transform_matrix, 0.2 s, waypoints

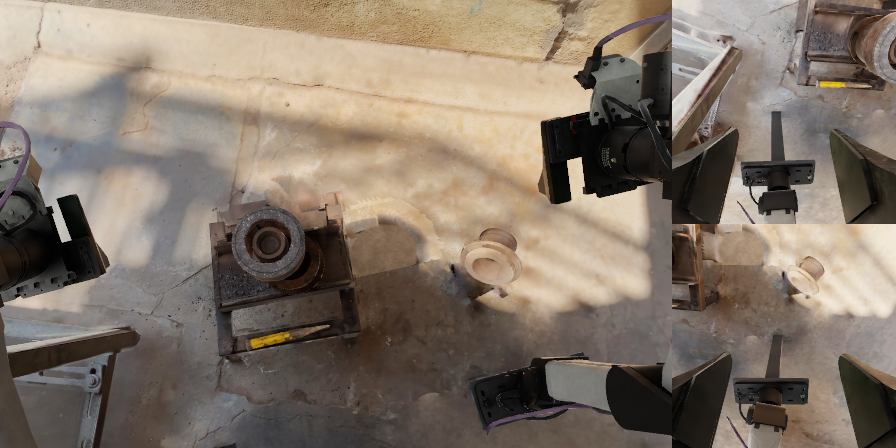R 275 -355 670, 46 2 -89, 0 -100 -2, 87. L 320 316 648, 40 -6 -91, 1 -100 7, 75. Camera 100 16 1328, 27 -7 -96, -24 -97 0
right matrix: 0.889 -0.001 0.459 0.275 -0.009 -1.000 0.015 -0.355 0.459 -0.018 -0.888 0.670; gripper: 0.087
left matrix: 0.916 0.008 0.401 0.320 0.035 -0.998 -0.059 0.316 0.400 0.068 -0.914 0.648; gripper: 0.075

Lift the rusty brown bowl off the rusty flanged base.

left matrix: 0.936 0.141 0.322 0.363 0.180 -0.979 -0.097 0.249 0.301 0.149 -0.942 0.620; gripper: 0.061
